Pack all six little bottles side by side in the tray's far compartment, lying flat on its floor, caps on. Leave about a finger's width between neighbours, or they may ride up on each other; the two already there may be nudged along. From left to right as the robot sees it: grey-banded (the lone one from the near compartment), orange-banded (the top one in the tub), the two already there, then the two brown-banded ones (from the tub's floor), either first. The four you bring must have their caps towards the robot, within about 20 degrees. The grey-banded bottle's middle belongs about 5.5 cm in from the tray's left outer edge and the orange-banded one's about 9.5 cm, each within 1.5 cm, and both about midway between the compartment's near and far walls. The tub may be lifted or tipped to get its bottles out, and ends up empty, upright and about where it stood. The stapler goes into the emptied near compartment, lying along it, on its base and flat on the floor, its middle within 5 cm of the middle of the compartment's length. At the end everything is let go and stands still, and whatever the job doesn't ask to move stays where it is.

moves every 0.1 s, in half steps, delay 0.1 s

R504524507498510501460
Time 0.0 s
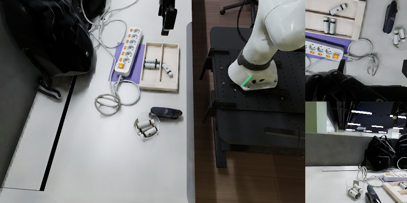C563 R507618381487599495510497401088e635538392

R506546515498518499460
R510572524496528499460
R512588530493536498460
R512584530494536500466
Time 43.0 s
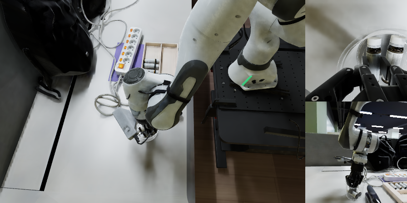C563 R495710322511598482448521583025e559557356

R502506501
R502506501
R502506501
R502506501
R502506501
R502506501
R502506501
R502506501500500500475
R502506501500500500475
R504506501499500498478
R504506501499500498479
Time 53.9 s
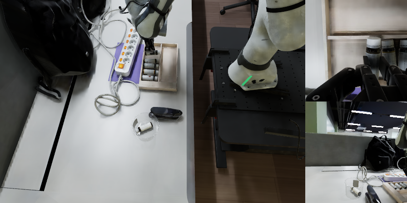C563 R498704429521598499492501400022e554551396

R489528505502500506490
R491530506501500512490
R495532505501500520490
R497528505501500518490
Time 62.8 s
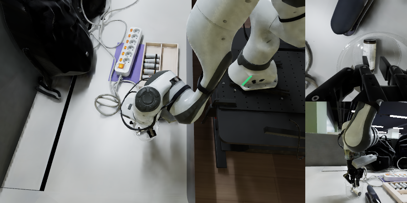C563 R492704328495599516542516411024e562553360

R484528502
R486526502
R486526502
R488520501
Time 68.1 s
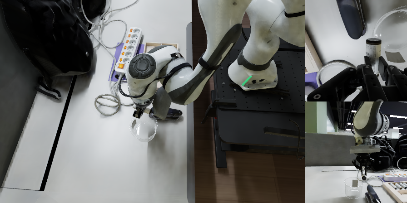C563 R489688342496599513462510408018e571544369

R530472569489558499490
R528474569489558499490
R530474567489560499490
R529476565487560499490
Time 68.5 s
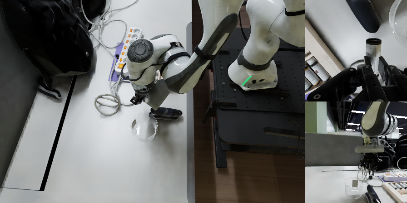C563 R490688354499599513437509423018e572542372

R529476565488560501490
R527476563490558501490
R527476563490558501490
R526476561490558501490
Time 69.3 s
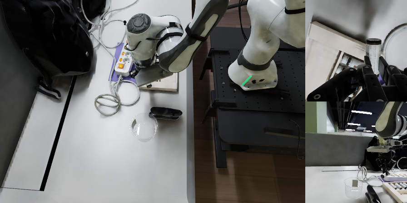C563 R492688378504599511405507469018e573541379

R525480557489558499490
R525480556489558499490
R527480555491558498490
R527480555491560498490
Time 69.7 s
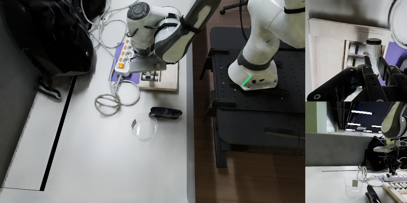C563 R493688390506599510400506498018e573540382

R526480553491560498490
R526482553491560496490
R526484553491560496490
R524484554491560496490
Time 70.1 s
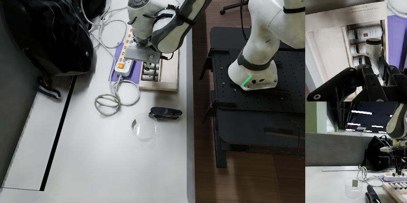C563 R494688402507599509404505527018e572540384

R522486552493560496490
R520488553493558496490
R516490554493558496490
R512490555495558495490
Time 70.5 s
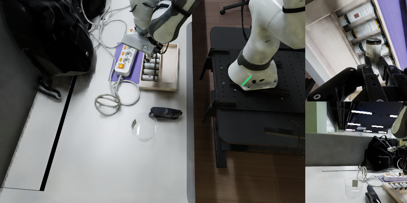C563 R497688413509599507415504553018e572540386

R510490555495560495490
R508492554495560495490
R507494550495560495490
R504498548495560495490
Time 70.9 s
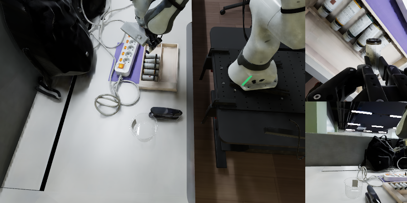C563 R498688425512599506434503575018e569541388

R505502542495558495490
R504508538495558495490
R502516532497558495490
R501522527497560495490
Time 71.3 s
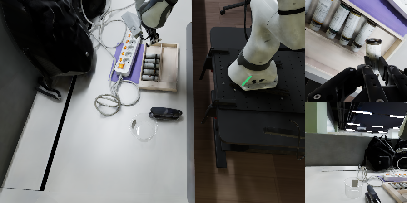C563 R499689435514599505458501591018e565544388

R500530516497558495490
R500532508495552495490
R498528501495542495490
R496524491493534498490
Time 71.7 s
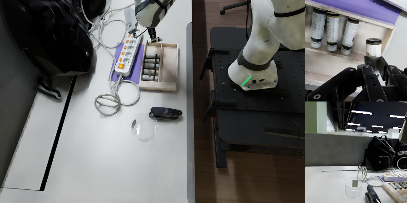C563 R500694441517598505483498599018e558548386

R494520483491528498490e482512511
R494516477490526501490
R493514475488524501490
R491512475488522501490
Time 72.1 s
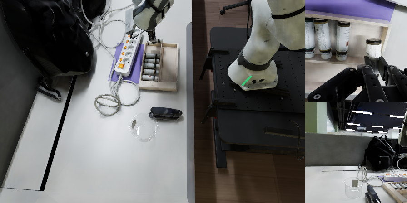C563 R500698442519598505496495600018e554552385

R491512475488520503490
R491512473490518503490
R491506473488514503490
R491502473488510503490
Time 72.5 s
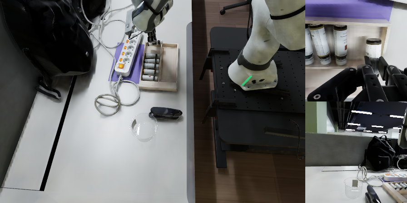C563 R501701443520598504503495600018e552553385

R489498474488508503490
R489494474486506504490
R489494472486506504490
R490494471486506504490
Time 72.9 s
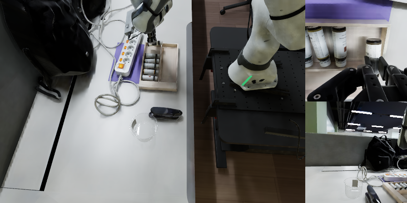C563 R500702443520598504505494600018e551554385

R493492475488504503490
R497490482490502503490
R501490487492500502490
R502490491494498502490
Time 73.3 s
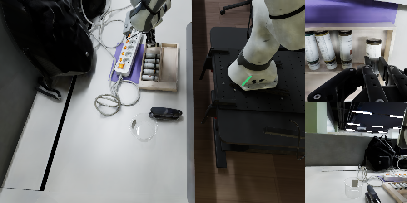C563 R499702440519598500508499600018e551554386

R503494495
R503498497
R504502499
R506504498
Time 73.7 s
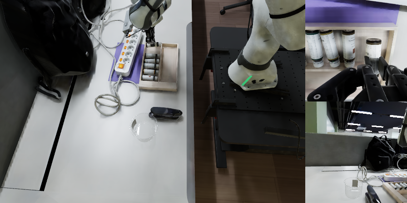C563 R499700439519598498508501600018e552553387

R506504498
R504504501
hold
hold
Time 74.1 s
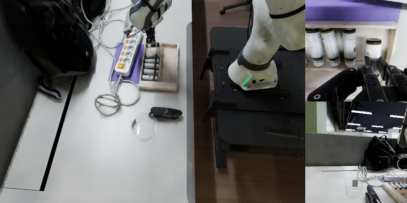C563 R500701439519598498507501600018e552553387

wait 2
R498508501502502501490
R498516499502506499490
R494520500504504499490
R490524503
R485524506506502498490
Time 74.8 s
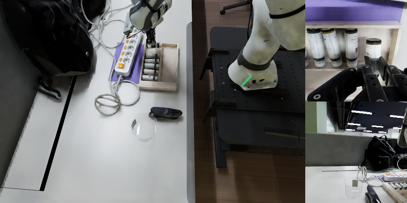C563 R500702438519598497508502600018e552553387

R482522509506502498490
R480520511505502497490
R478520512
R483524513505502497490
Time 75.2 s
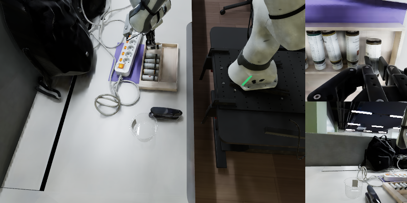C563 R499703438519598498508501600018e551554386

R487528512505502497490
R488524511e472530487
R490526511504502501490e476526488
R490526511505500505490
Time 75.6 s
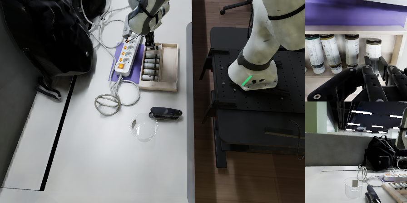C563 R498705438520598498508500600018e549556386

R490522511505498505490
R494522508506498509490
R500522506506498515490
R502518506505498513490
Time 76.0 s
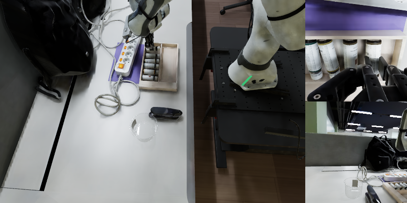C563 R497708438516599499508499600018e547557385

R505514505504500507490
R503506503
R497502505
R497500503
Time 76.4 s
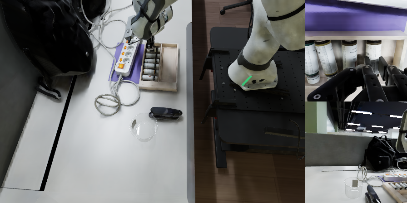C563 R498710439513599501508498600018e547558385

R497500503
hold
hold
R500500500500500500514
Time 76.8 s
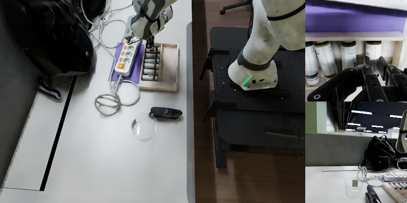C563 R498710439512599501508498600018e547558385

R500500500500500500508
R500500500500500500508
hold
hold
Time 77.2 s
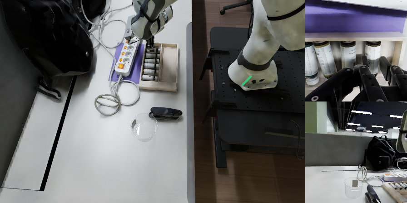C563 R498710439512599501508498600025e548557385

hold
R498476499
R496452499500498500500
R497428488498484501533
R504412476496470499533
R512416460493456498530
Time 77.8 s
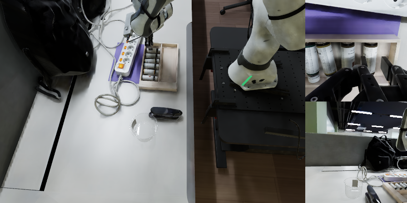C563 R495705440510599502505497600033e550555386

R518426450493450496520
R524436448493446496510
R526444450493444496500
R528452449493444496500
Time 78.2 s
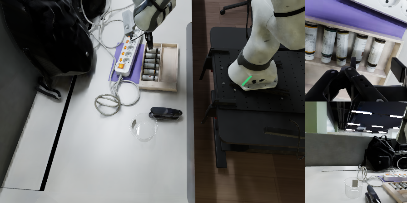C563 R495695434509600502481500598059e559547386

R528456449493444496500
R528464449495444497500
R528468447495442497500
R527474445495442497500
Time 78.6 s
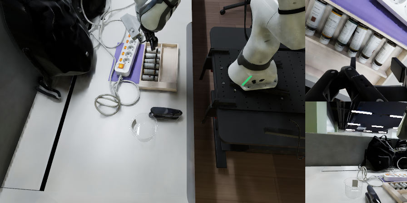C563 R496690426508600501455503589059e567543388

R525480444495442497500
R524486440495442497500
R521490439498442499500
R521494439498442499500
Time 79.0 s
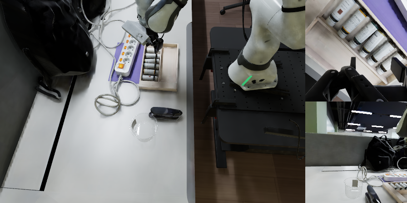C563 R498687418508600500431506573059e573540389

R519496439498442501500
R519498439498442501500
R520498441498442501500
R520498441500442500500
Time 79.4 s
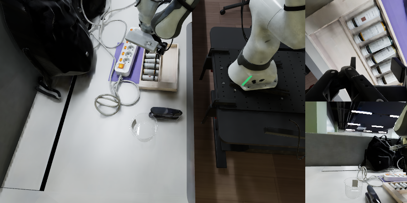C563 R500687408507600499414506550059e576538389

R518498442500442500500
R518500442500442500500
R518500442498442501500
R518500444498442501500
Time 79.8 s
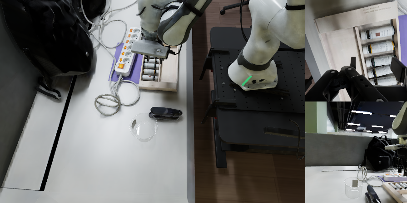C563 R502686399506600499403506524059e579537389

R518500444500442500500
R518500444500442500500
R518500444500442500500
R518502444500444500500
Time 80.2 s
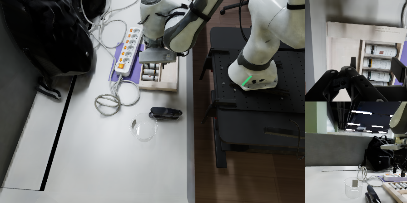C563 R503686390505600499400505496059e581537388

R518502444501444502500
R518502444502442501500
R518502444502442501500
R518502444502442499500
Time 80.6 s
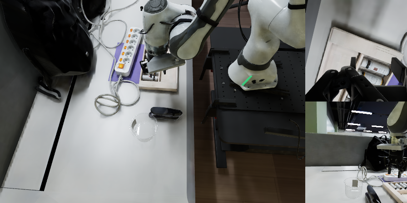C563 R504686381504600499405503468059e582536387

R518502444500442500500
R516502444502442499500
R516504444502442499500
R516504444502442501500
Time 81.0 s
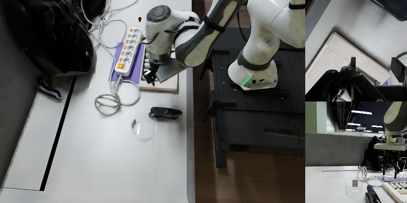C563 R506686371503600499418502443059e583536386

R516504444502442501500
R517504446502442501500
R517504446502442501500
R517506446502442501500
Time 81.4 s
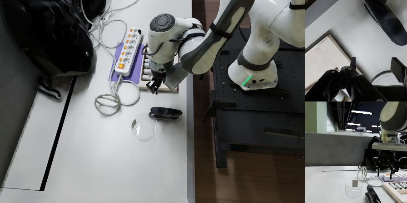C563 R507686362501600499437500422059e584536384

R517508446502444501500
R513508463504460499500
R512510466504462499500
R509512471504464499500
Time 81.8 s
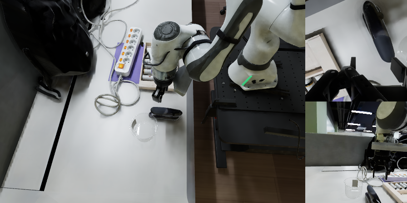C563 R509686354500600498459499409059e585536382

R507512471504464499500
R505512478504474499500
R503514481504478499500
R501516481504480499500
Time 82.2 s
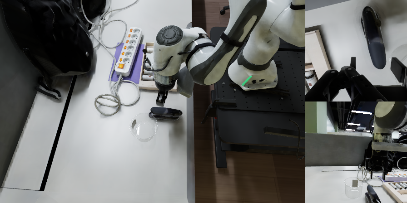C563 R510685350500600498473498404059e585536381

R501518481504480499500
R503520481506480498500
R503522479506480498500
R501522481506480498500
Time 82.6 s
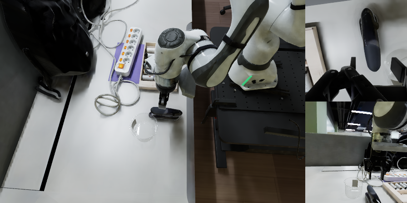C563 R511686347499600498483498401059e585536380

R498522486506486498500
R496520493506492498500
R493518498505496497500
R493516498505496497500
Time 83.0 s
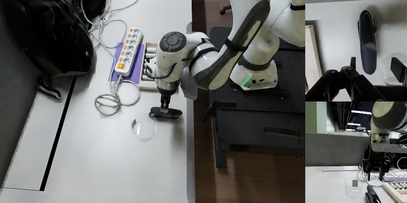C563 R512686346499600498488498401059e584537380

R493514498
R496514499
R498514499
R498510501
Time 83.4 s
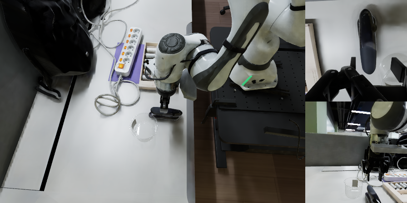C563 R511687345499600499489499401059e583537379

R499506502
R499500504
R501496504
R503496503
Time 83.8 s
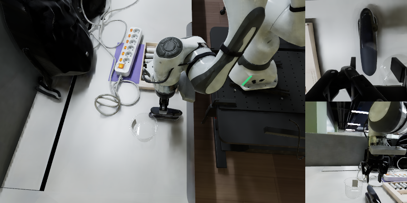C563 R511689345500600500490500401059e582538377

R502496501
R504496501
R504496501
R504496501
R504496501
R504496501
R504520499498496501500
R503546497498494501500
R501570498498492501500
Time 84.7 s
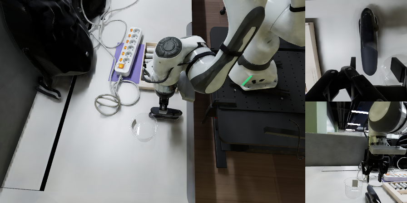C563 R511689346501600501491501400059e581538376

R499584496499494502500
R495586497
R493572498
R489562499
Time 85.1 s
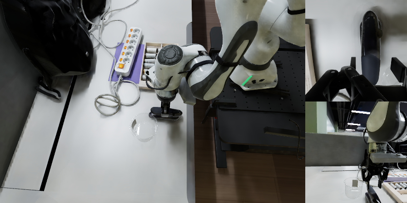C563 R513697345501600501494501400059e577541371

R485550498
R482544496
R482540496
R484538496
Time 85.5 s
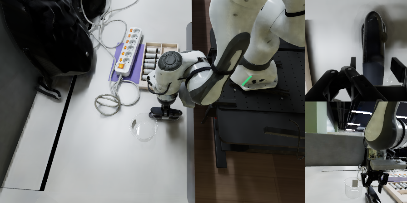C563 R513703346501600501495501400059e572544368

R486538495
R487538497
R487536497
R487530497
